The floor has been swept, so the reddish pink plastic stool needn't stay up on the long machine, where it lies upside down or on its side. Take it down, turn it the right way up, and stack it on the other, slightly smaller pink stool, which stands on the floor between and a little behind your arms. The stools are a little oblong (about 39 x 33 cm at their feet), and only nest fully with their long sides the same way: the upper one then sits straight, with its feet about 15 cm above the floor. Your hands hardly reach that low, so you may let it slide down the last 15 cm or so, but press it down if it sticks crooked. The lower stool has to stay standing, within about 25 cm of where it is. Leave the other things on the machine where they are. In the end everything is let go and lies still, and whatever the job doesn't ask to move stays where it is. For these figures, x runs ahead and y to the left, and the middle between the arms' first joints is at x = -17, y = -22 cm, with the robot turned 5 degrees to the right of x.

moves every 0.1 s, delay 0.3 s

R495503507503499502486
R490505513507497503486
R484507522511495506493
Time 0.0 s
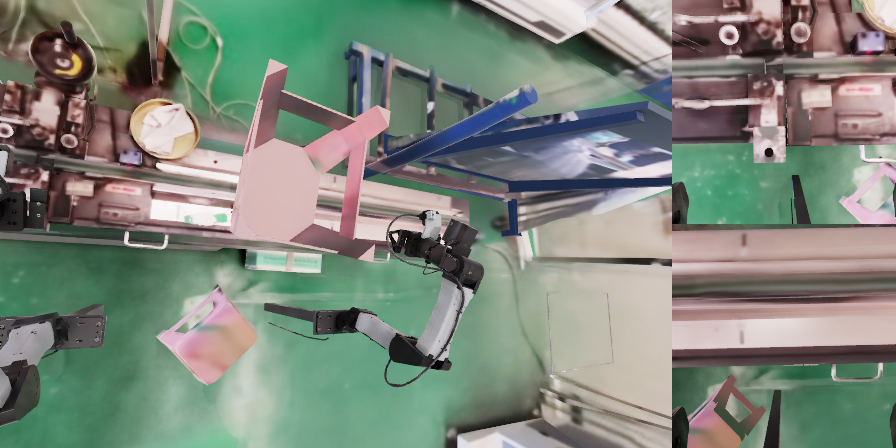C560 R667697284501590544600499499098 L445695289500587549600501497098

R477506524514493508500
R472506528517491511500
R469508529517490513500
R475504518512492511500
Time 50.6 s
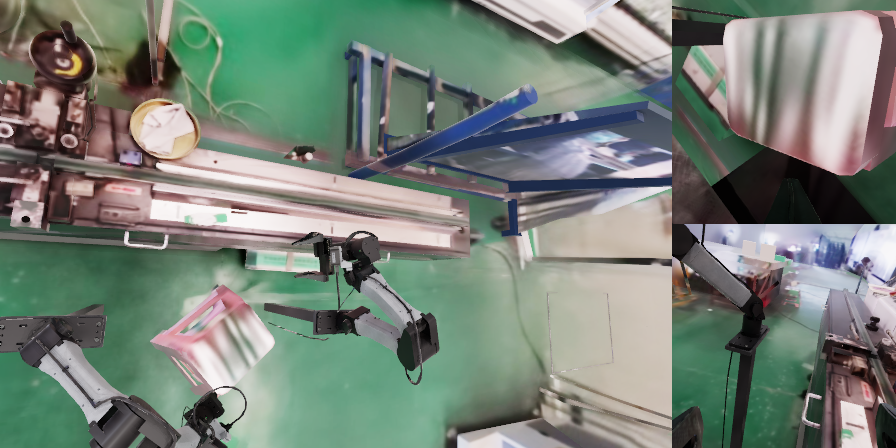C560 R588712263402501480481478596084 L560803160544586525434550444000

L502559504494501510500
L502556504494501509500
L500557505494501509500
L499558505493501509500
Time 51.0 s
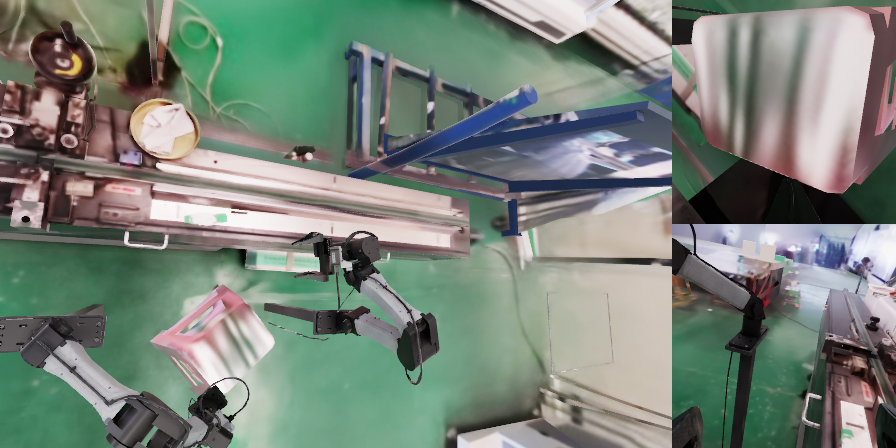C560 R588712263402501480481478596084 L563815161538590522431544442000

L498555505494501508500
L496556505494502508500
L496557504494502507500
L496554503495502505500
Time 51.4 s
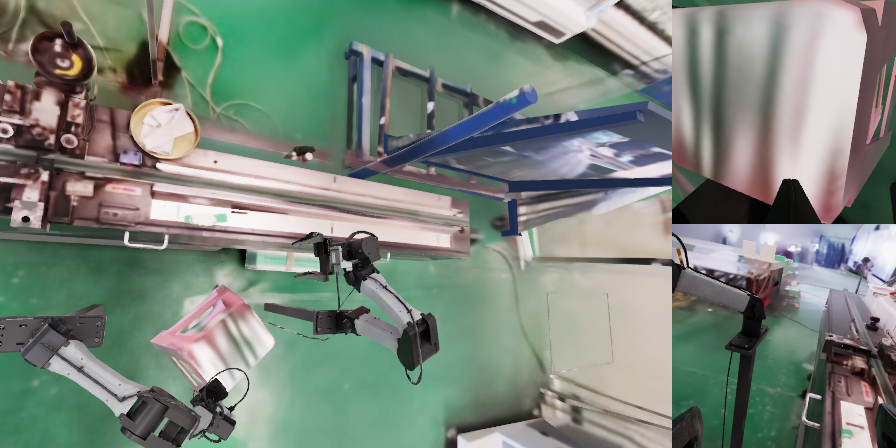C560 R588712263402501480481478596084 L564829162532593518429536439000

L494552505496501504500
L484550507497501507500
L475549510498501510500
L472546511498501510500
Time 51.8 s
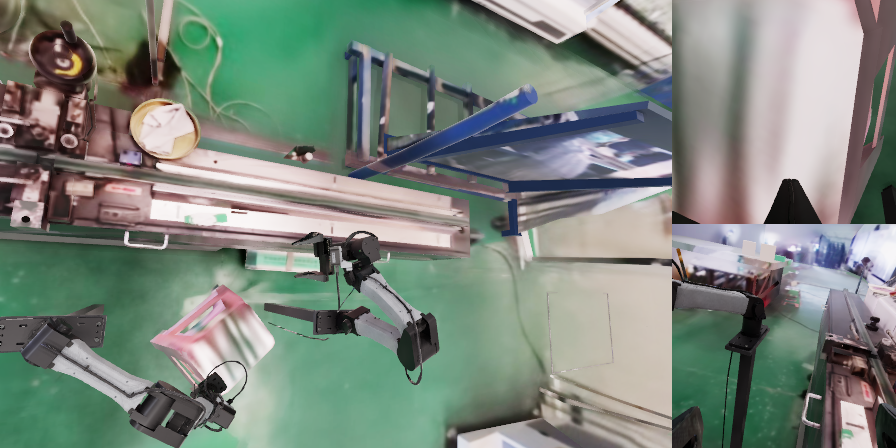C560 R588712263402501480481478596084 L564841163530594514428532439000

L466545512498502512500
L461544511497502513500
L461542511497502513500
L456544509496502515500
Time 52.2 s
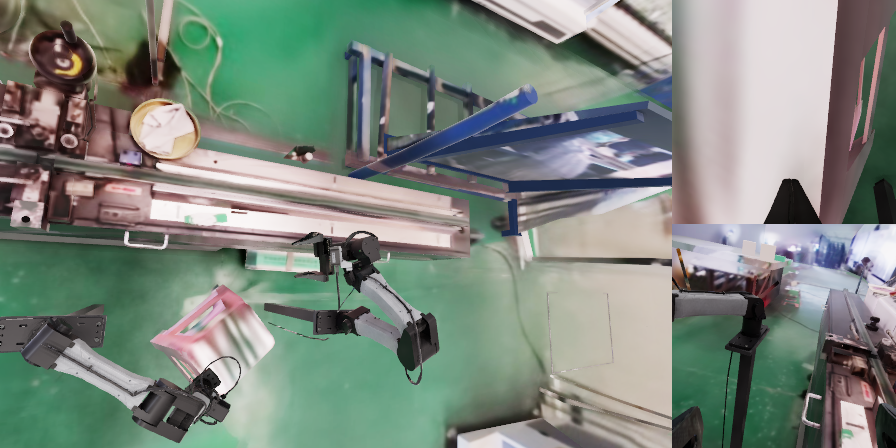C560 R588712263402501480481478596084 L558850164524596514426528439000

L451547507495503516500
L450547504495503517500
L448548502494503517500
L448549501494503517500
L447549500494503517500
L447549500494503517500
L447549501494503517500
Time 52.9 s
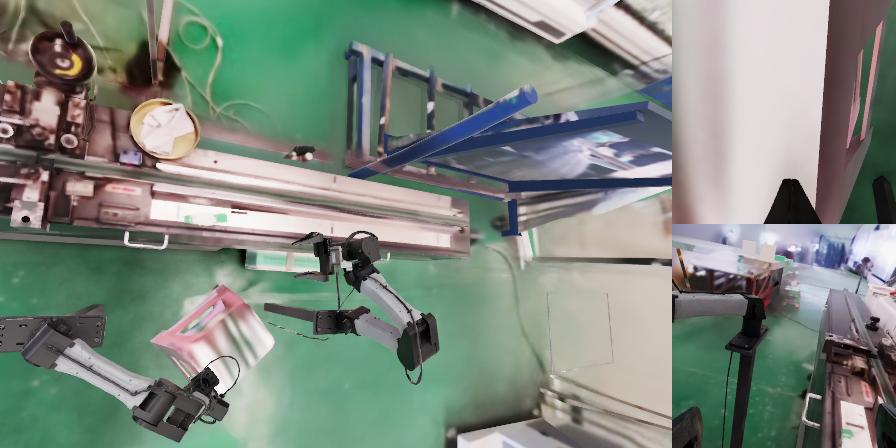C560 R588712263402501480481478596084 L558850164524596514425527440000

L447549501494503517500
L447549501494503517500
L447549501494503517500
L447549501494503517500
L447549501494503517500
L447549501494503517500
L447549501494503517500
L447549501494503517500
L447549501494503517500
L447549501494503517500
L447549501494503517500
L500500500500500500500
hold
L498502500
L497503499
L486512503499500505500
L474521507500501508500
L464530510500501512500
L452536511499501515500
L443542511498502518500
L443542512498502518500
L431548512497502521500
L432548512497502521500
L434547511497502521500
L434547511497502521500
L434547511497502521500
L434547511497502521500
L434547511497502521500
L434547511497502521500
L434547511497502521500
L434547511497502521500
L434547511497502521500
L434547511497502521500
L434547511497502521500
L434547511497502521500
L500500500500500500500
hold
L495503501
L494504501
L487509502500501504500
L481513502499501506500
L477516503499501507500
L476518503499501508500
L473519502499502509500
L472520500498502509500
L470521499497502510500
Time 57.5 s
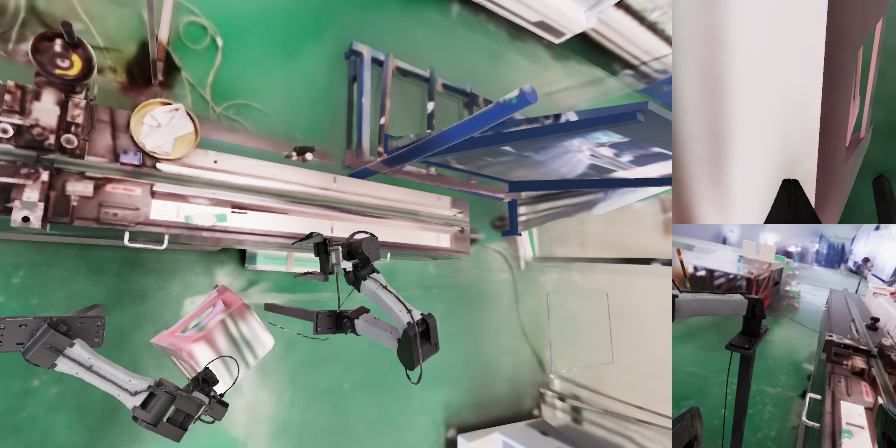C560 R588712263402501480481478596084 L558850165523596514425527440000

L467522498497502511500
L465523497497503512500
L462525496496503512500
L464525496496503512500
L471522500497502509500
L478520502498501507500
L479519504499501507500
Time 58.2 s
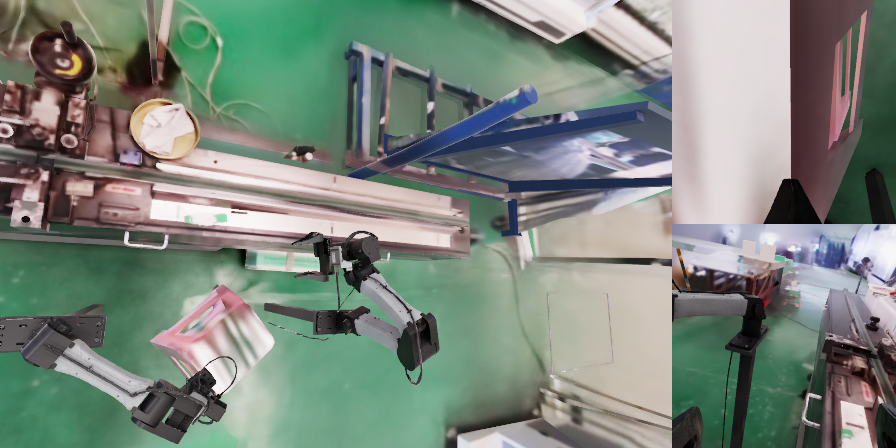C560 R588712263402501480481478596084 L553851163518598512423522441000

L482518504499501506500
L482518504500501506500
L482518504500501505500
L483518504500501505500
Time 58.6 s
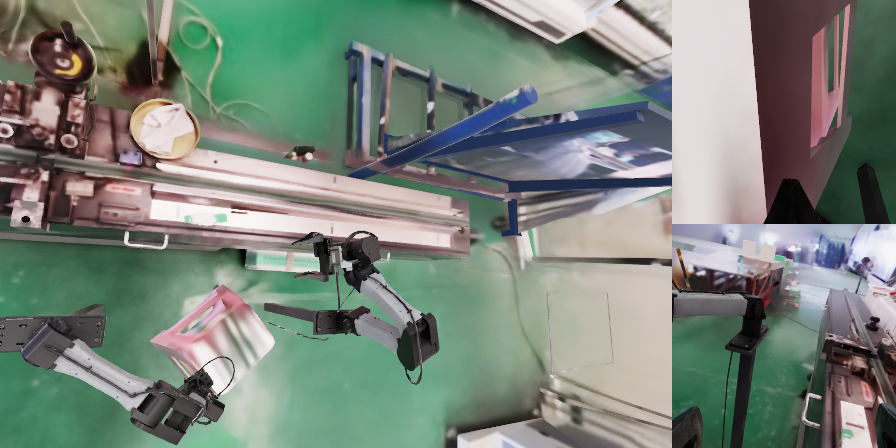C560 R588712263402501480481478596084 L552852163517598511422520441000

L482518504500501505500
L482518504500501505500
L482518504500501505500
L482518504500501505500
L482518504500501506500
L483517504500500505500
L487513503500500504500
L493508501
L494507500
L494507501
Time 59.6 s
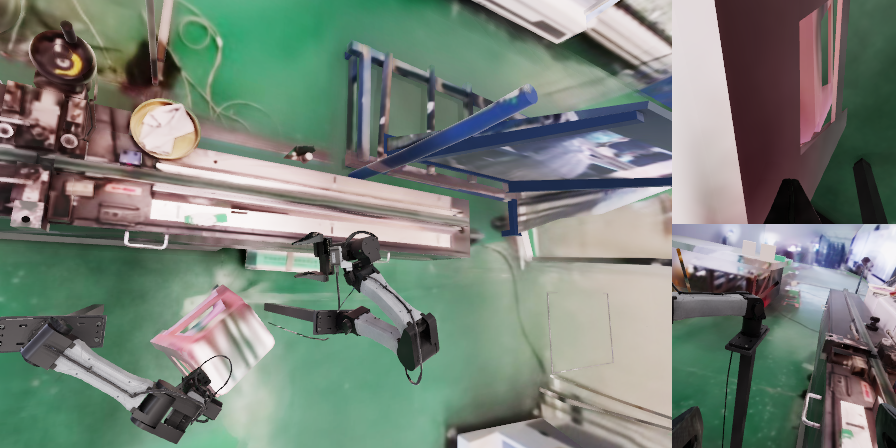C560 R588712263402501480481478596084 L549854164514598511421518441000

L494507501
L494507501
L494507501
L494507501
L494507501
L494507501
L495506500
L498503499
L501500498
L503498497
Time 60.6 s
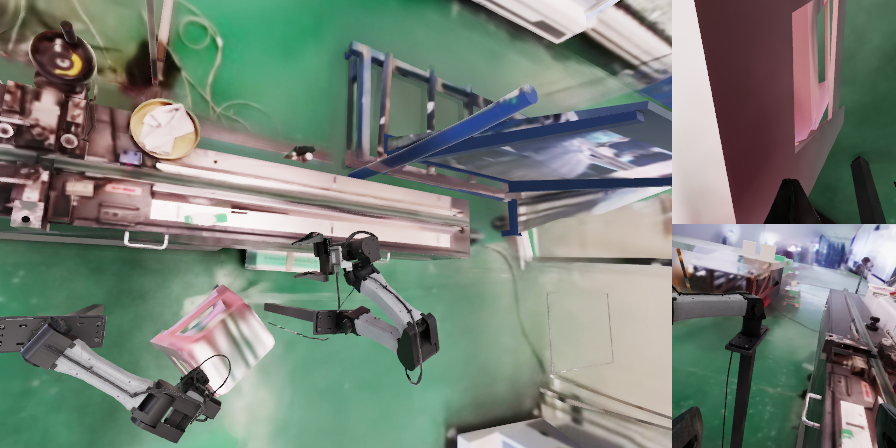C560 R588712263402501480481478596084 L548856165512599512421517441000

L503499498
L503499498
L503498498
L503498497
L503498498
L503499498
L503498498
L503498498
L503499498
L503498498
L503498498
L503499498
R496511499497501497460 L503487496
R492522498494503495460 L502476493
R489533496494505494460 L503461491
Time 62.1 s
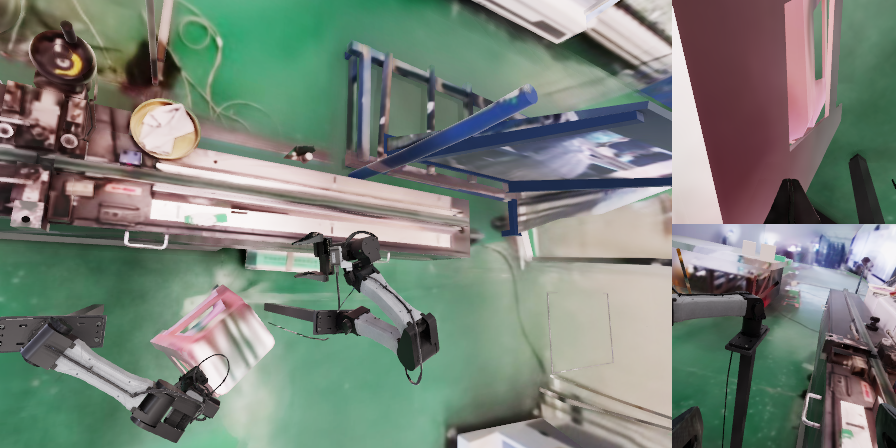C560 R588712263402501480481478596084 L547857165512599512421516441000

R486541495493506492460 L509446485498500498500
R488539497493506492466 L520443479496500495500
R489538498494507490487 L522440478496500494500
R489540497494507489500 L515442483497500496500
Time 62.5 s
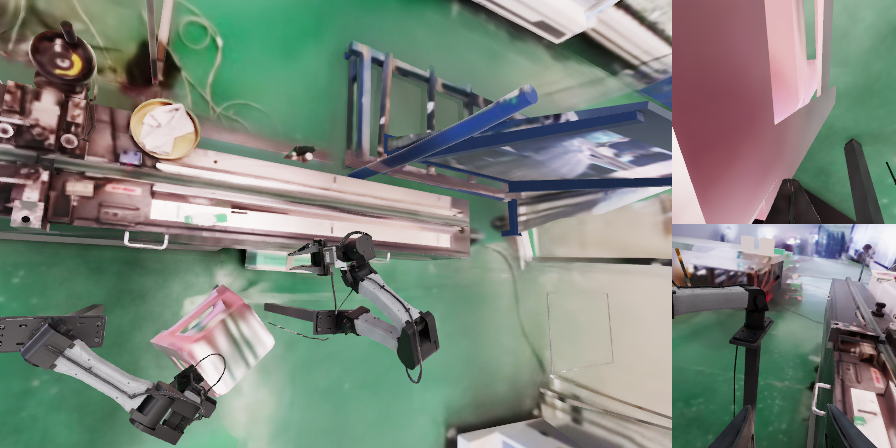C560 R586720261402505482481489598014 L542853166507599515420514442000

R489543495494507488500 L509442487498500497500
R492533498496506491500 L510454488497500496500
R494532497495505490500 L511452488497500496500
R494534496495505489500 L507449489498500497500
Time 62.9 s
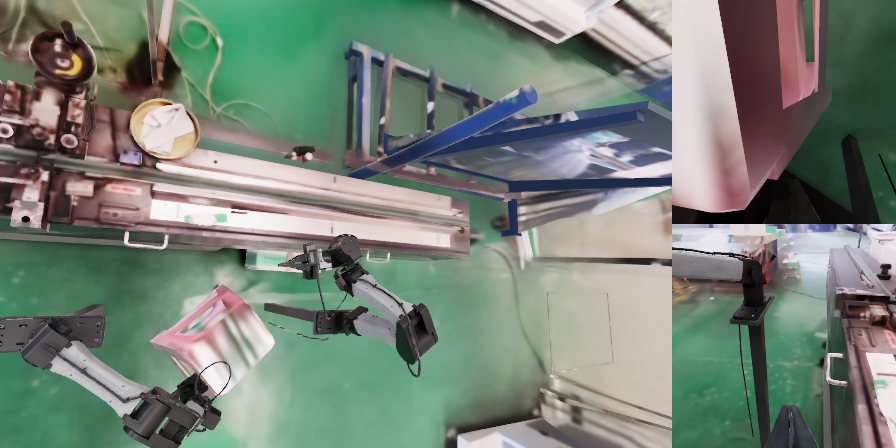C560 R583732260402514486486500599000 L544838162508599514420514442000

R493541493493504487500 L506442489498500498500
R495532494495504490500 L510451487497500496500
R496531494496504490500 L510450488497499496500
R497533493495504488500 L504449492498499497500
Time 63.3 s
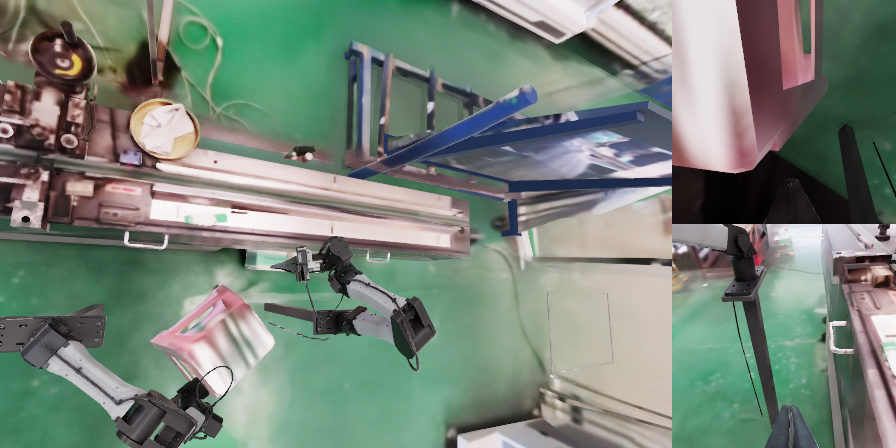C560 R581742259404524489491509599000 L543827162506599515419514442000

R496539492493504486500 L501444493498500498500
R498530494495503489500 L506452491497500496500
R499532493494504488500 L507454491496500496500
R499537491492504486500 L502457495498500497500
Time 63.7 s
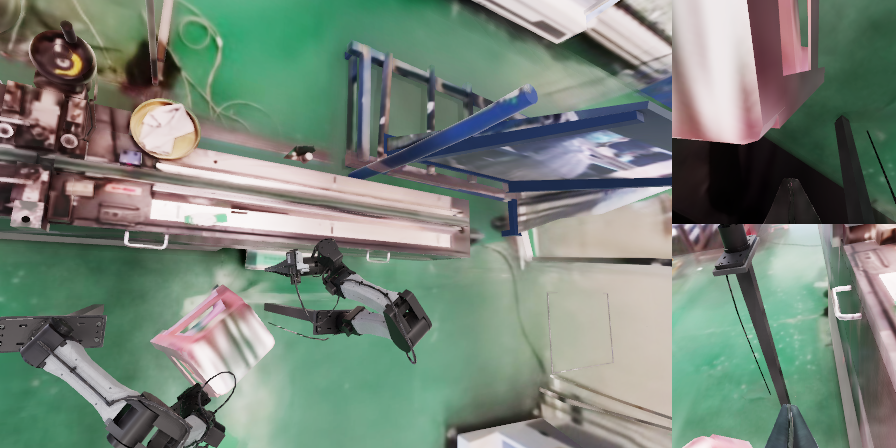C560 R579751257406534490495516599000 L542816161505599516419513442000

R500538490492504486500 L500460496498500498500
R502539489492505485500 L504468494497500496500
R503540488492505484500 L506477494497500496500
R504537488492505485500 L505483496498499497500
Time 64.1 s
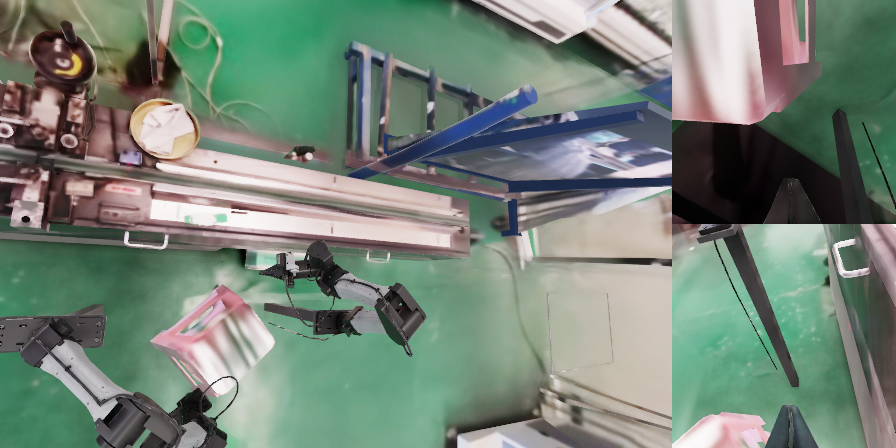C560 R579762255411545490501524597000 L541806160504599516419513442000

R508539487492505484500 L504484497498499497500
R509540486492505483500 L505484496498500497500
R510537486492505484500 L505484496497500497500
R512537485493505484500 L505484496497500496500
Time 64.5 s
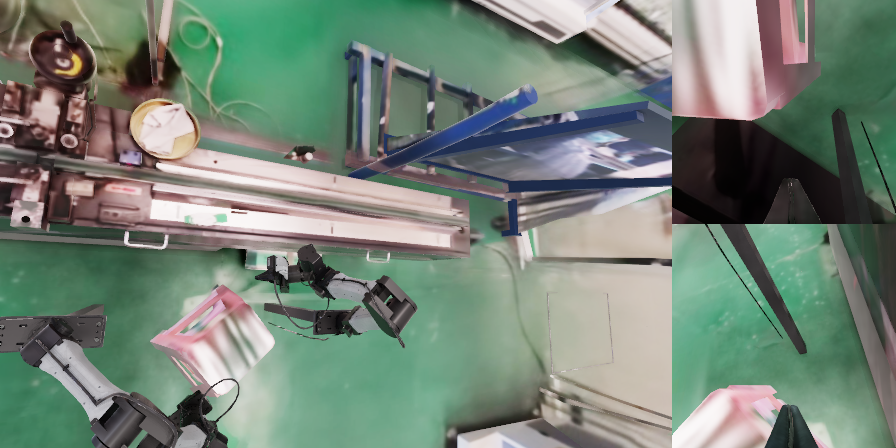C560 R579772252418556489509531595000 L541804159505599516420513442000

R513537485494505483500 L505484496498500496500
R514535485494505484500 L505484496498500497500
R517536484494505484500 L507483495497500496500
R519537484494505483500 L508483495497500496500
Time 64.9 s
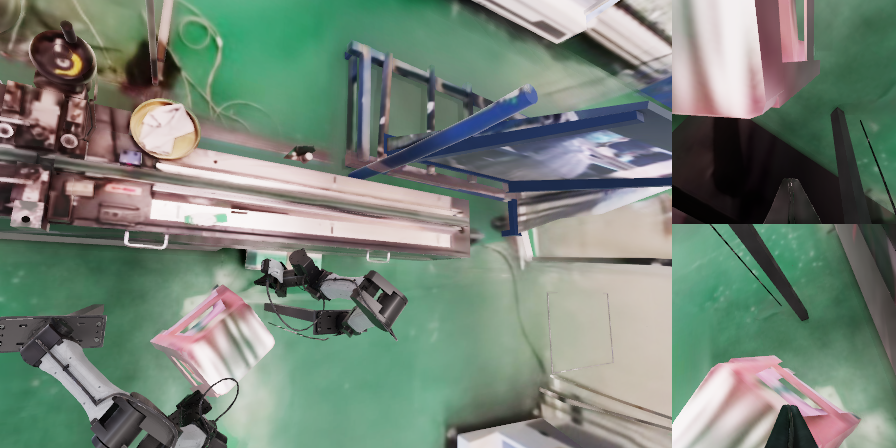C560 R582784247428568487518537591000 L540805160504599516420513442000

R518534484494504484500 L508483495497500496500
R519533484495505484500 L508483495497500496500
R521534484495505483500 L508483495497500496500
R520532485495505484500 L507483495497500496500
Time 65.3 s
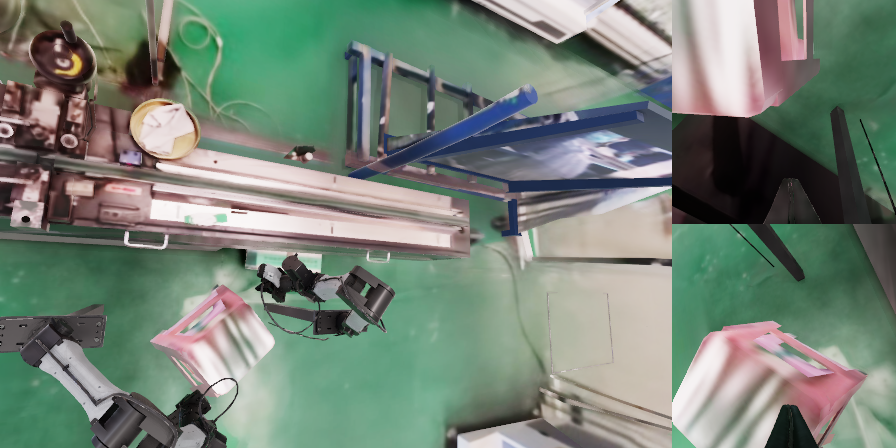C560 R587795242440578484528540587000 L540805160504599516420513442000

R520532487495505484500 L507483495497500496500
R520533487495506484500 L506485496498500497500
R517530489496505486500 L505488497498500497500
R515531490496506487500 L505489497498500497500
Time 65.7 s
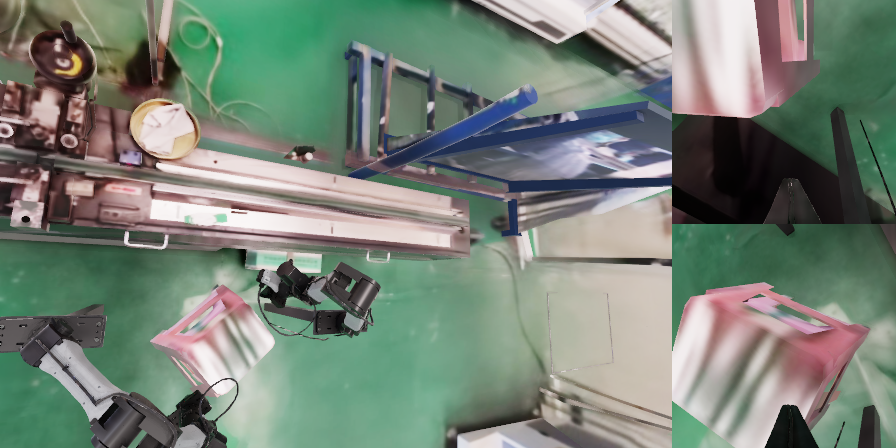C560 R594805236453586480539540583000 L541803159505599515420513442000

R514532491496506487500 L504489498
R513532491495506487500 L504489498
R513534490495507488500 L505489497
R513536490494507489500 L506488497498500497500
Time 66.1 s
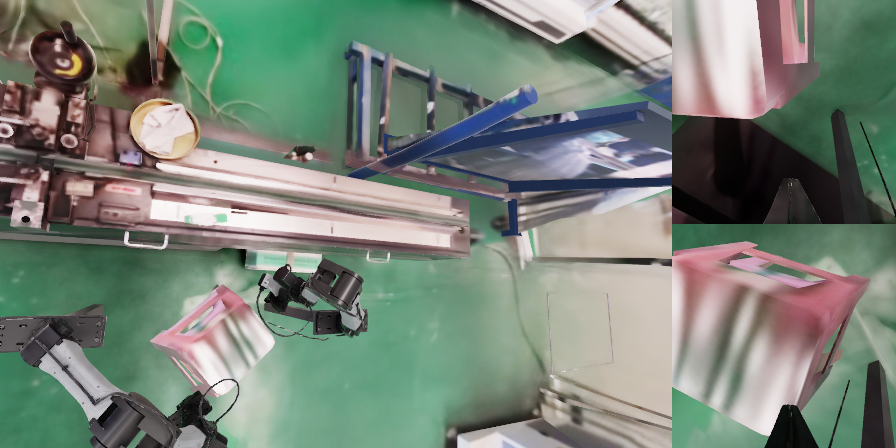C560 R601816231467591475550539577000 L541803159505599515420513442000

R516538488493508489500 L506488496498500497500
R514538488493508490500 L506488496498500497500
R511539488493508492500 L506488496498500497500
R510539488493508492500 L506488496498500497500
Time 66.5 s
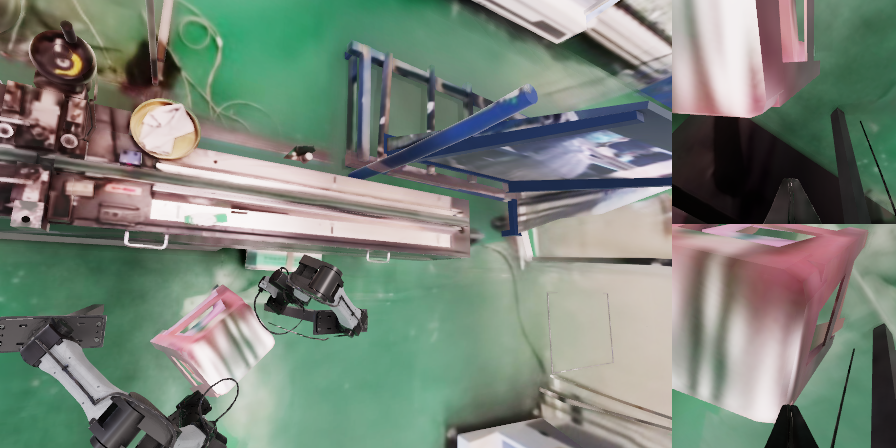C560 R607828227477593470561538570000 L541803159505599515420513442000

R506527490494505495500 L506488496498500497500
R505526489494505497500 L505490497
R504531488494505498500 L503493498
R508537485493505496500 L501498500
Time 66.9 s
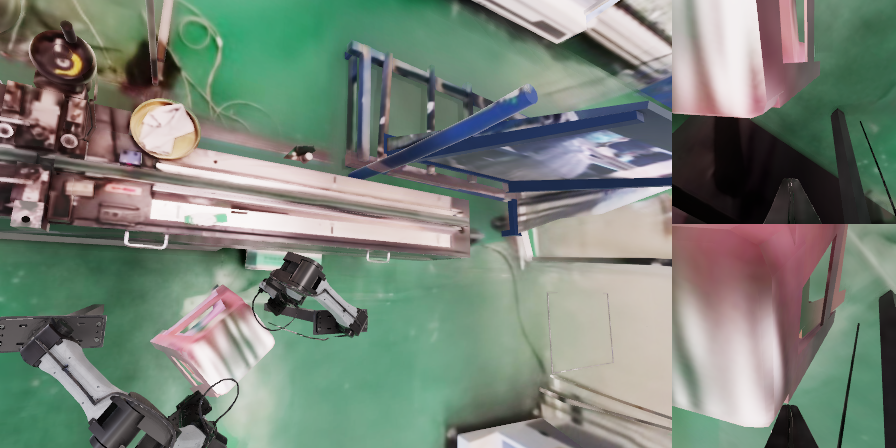C560 R612840224484592465570535562000 L541802159506599514420513442000

R506527487494504497500
R503523489495503499500
R500522491496502500500
R501522491496502500500
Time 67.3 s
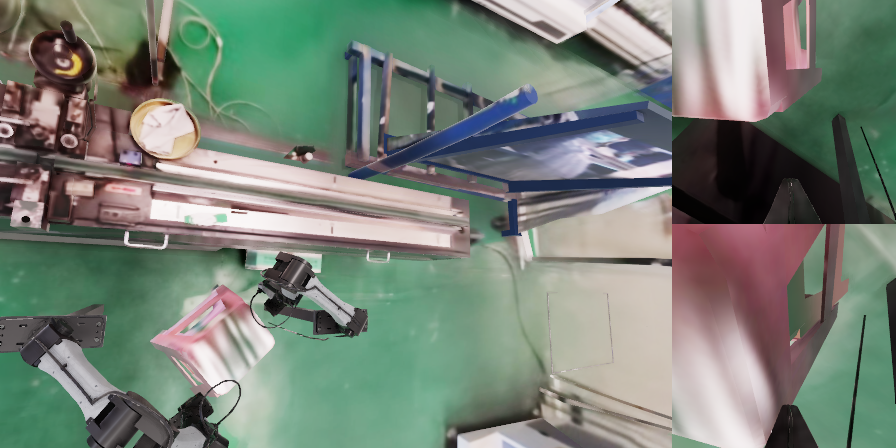C560 R614851222485591462575536556000 L542800158507599513420514442000

R501519491497501500500
R500512493
R498510494
R498509495498500501500
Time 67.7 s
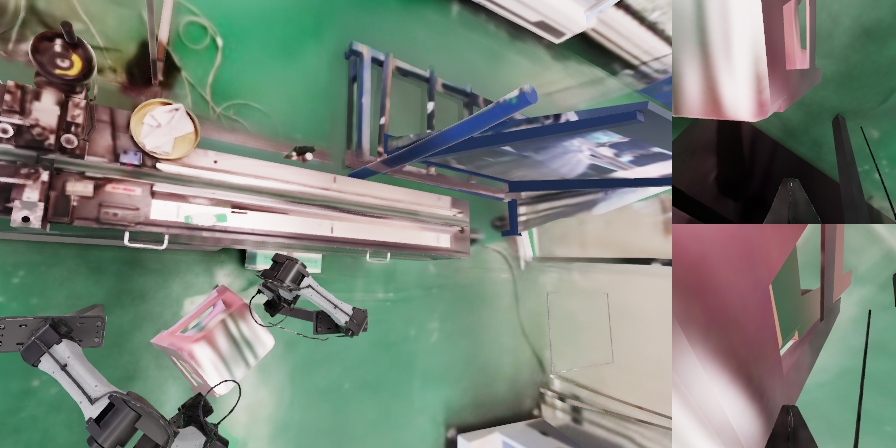C560 R615859220485590460577536553000 L542800158507599513420514442000

R498510494
R499509494
R499509494
R499509494
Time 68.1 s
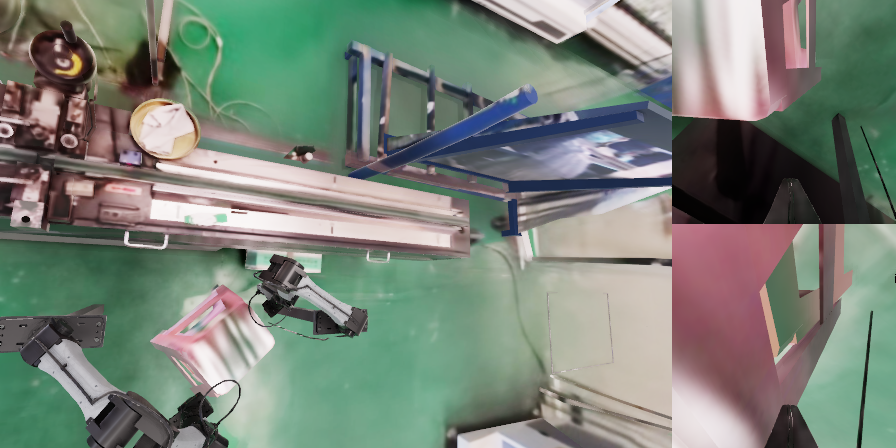C560 R615862220485590460577536552000 L542800158507599514420514442000

R499508495
R499505495
R498502496
R498501496
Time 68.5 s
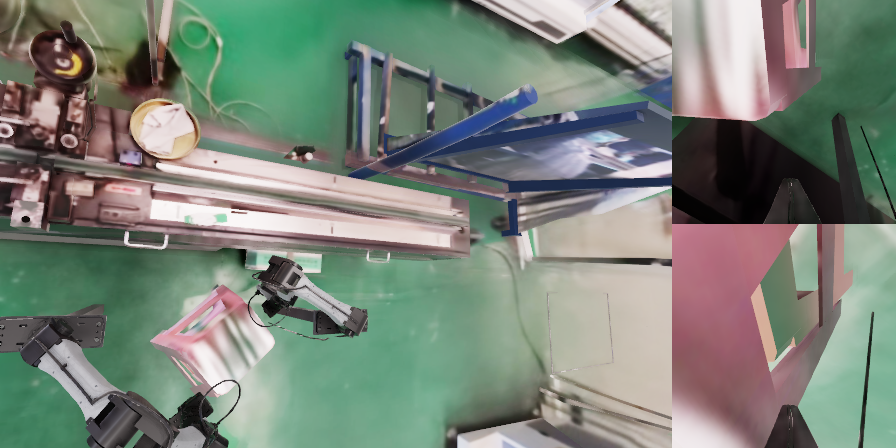C560 R615865219485590460577536552000 L542800158507599514420514442000

R498501496
R498501496
R498501496
R498501496
R499500496
R499500497
hold
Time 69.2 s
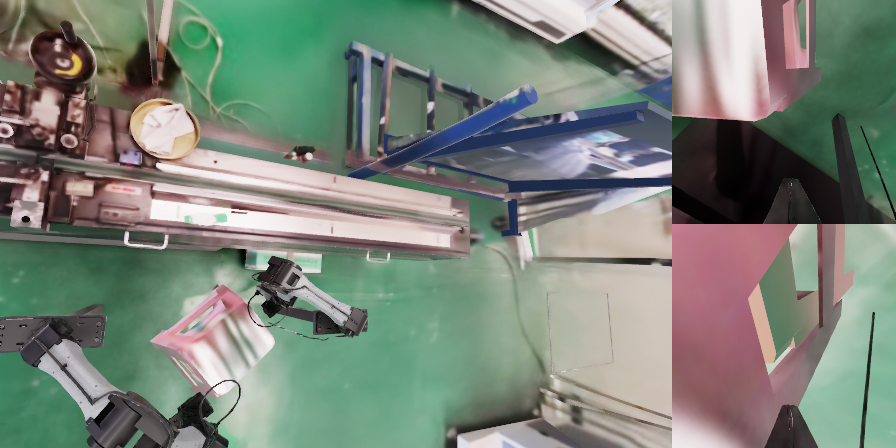C560 R615865219485590459577537552000 L542800158507599513420514442000

hold
hold
hold
R495503494496501502500
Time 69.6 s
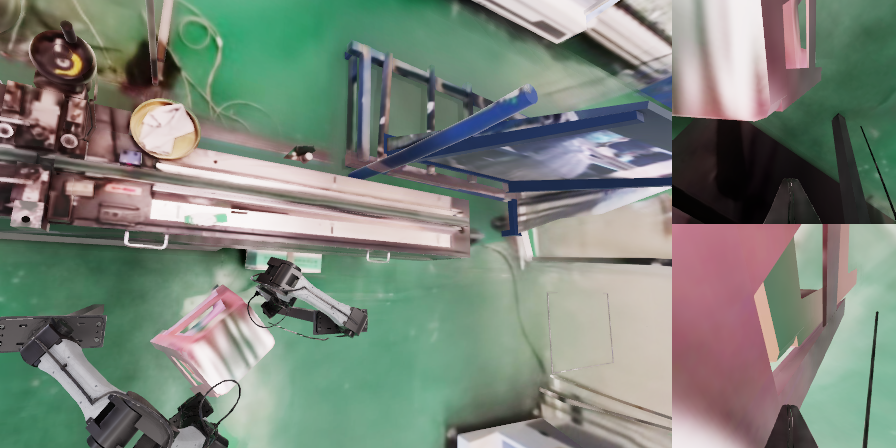C560 R614865218484590458576538552000 L542800158507599513420514442000

R490506488492501504500
R488506484490501505500
R489504483489501504500
R490498486490501504500
R489494490491501505500
R489491491492501505500
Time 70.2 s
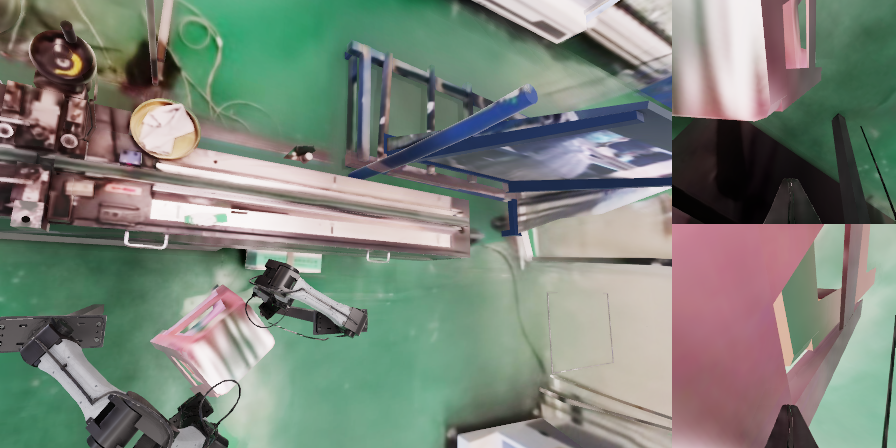C560 R611868215480585452574545549000 L542800158507599513420514442000

R489491492492500505500
R490489491493500504500
R489485488493499504500
R487483487493499504500
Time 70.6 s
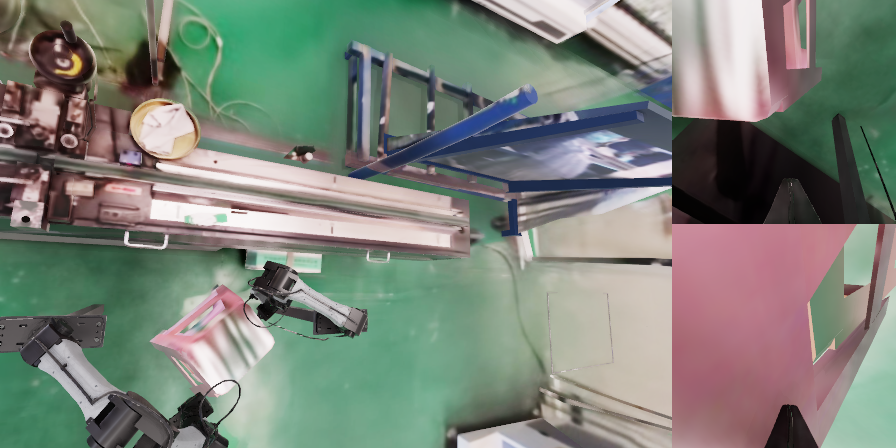C560 R609867213477582448573550546000 L542800158507599513420514442000

R485480486493499504500
R483478487493499504500
R479476489493499505500
R476476490493499506500
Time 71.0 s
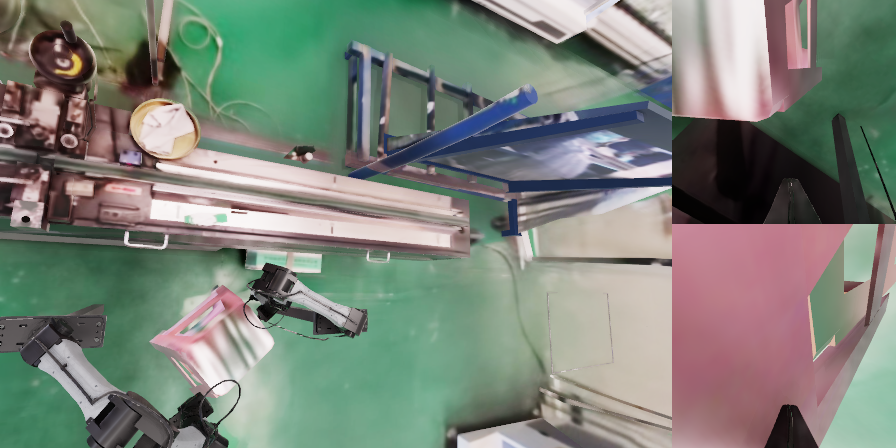C560 R609867211478582447574549546000 L542800158507599513420514442000

R474475491493499507500
R477480495495500506500
R479484499497500506500
R481488501498500506500
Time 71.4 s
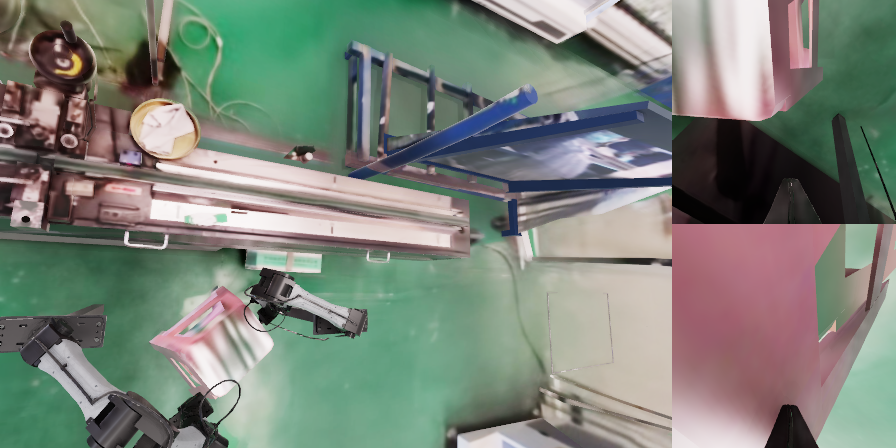C560 R610864208481582446575548546000 L542800158507599513420514442000

R483490503500500505500
R485492504501500504500
R487494506502500503500
R487494506502499503500
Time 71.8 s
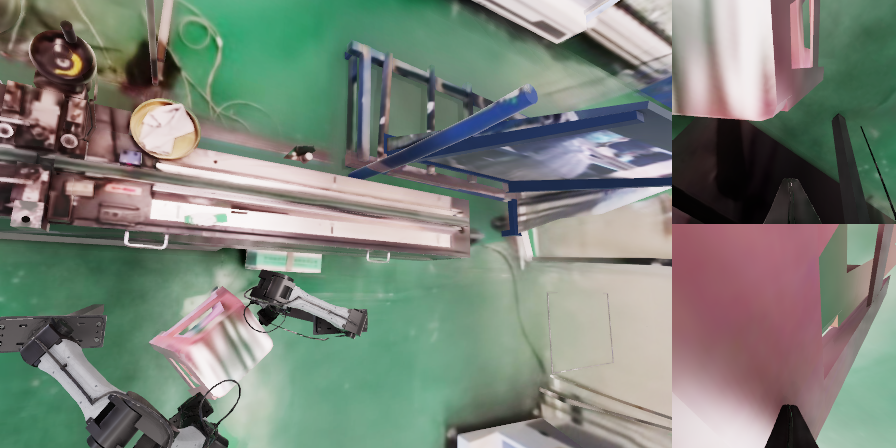C560 R610863208481582446576548545000 L542800158507599513420514442000

R487493506502499503500
R487493506502499503500
R487493506502499503500
R487493506502499503500
R487493506502499503500
R488495505502499503500
R490496503501499503500
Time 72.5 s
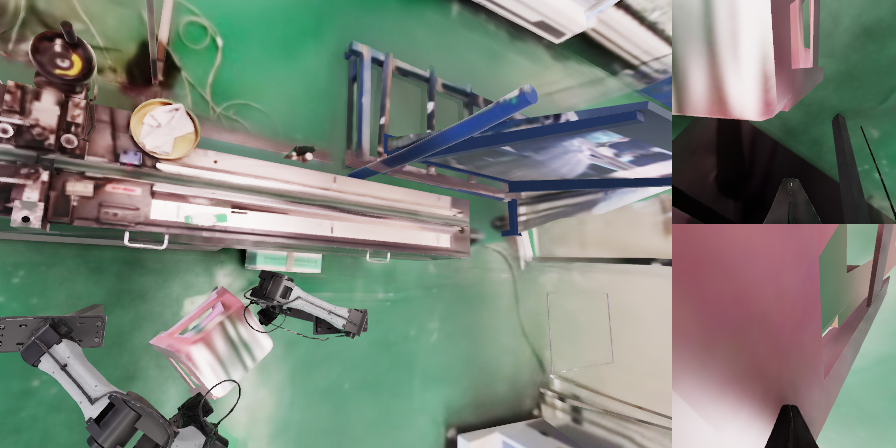C560 R609863208481582446576547545000 L542800158507599513420514442000

R491497502500499503500
R491497502500500503500
R490497502500500503500
R491497502500499503500
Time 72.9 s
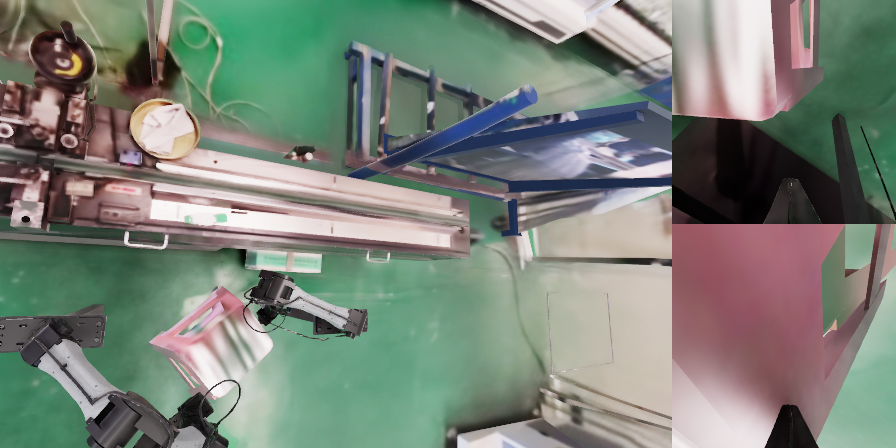C560 R609863209481583447576547546000 L542800158507599513420514442000

R491497502500499503500
R491497502500500503500
R491497502500500503500
R491497502500499503500
R491497502
R491497502500500503500
R491497502500499503500
R491497502500500503500
R491497502500500503500
R491497502500499503500
R491497502500499503500
R491497502500500503500
R491497502500500503500
R491497502500500503500
R493498503 L502507498502503499500
R495498503 L504513496504506498500
R497500504500500502500 L505524494507510497500
R498501504 L506535492510514497500
R500502504 L505547493513517497500
R501504504500500501500 L504552495515519497500
R502506504 L504553496516520496500
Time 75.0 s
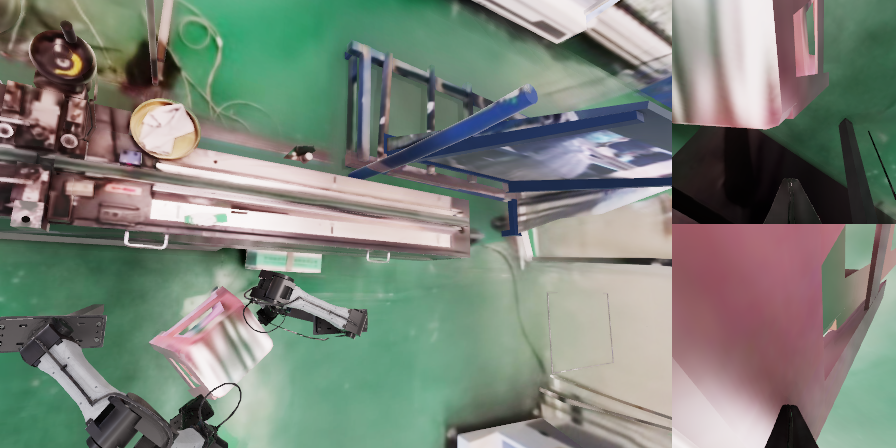C560 R609863209481583447575547546000 L544803155512598514417518448000

R503507503 L505552497517520495500
R505507502 L504539500513515496500
R507508501 L502539502513514496500
R509509500 L504542501514515495500
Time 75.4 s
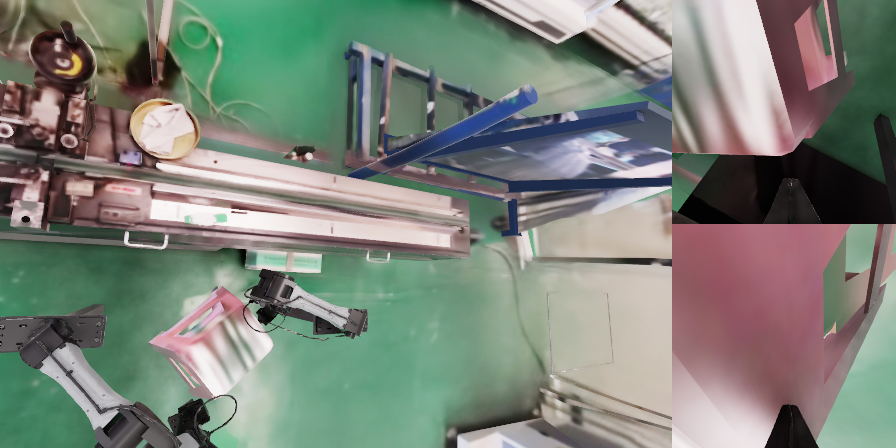C560 R608863209480583448575547547000 L545818152520595522410527467000

R509508500 L502539501512513496500
R510508499499501498500 L496544505514513498500
R510509499 L497547506514514497500
R510509499 L499544505513512496500
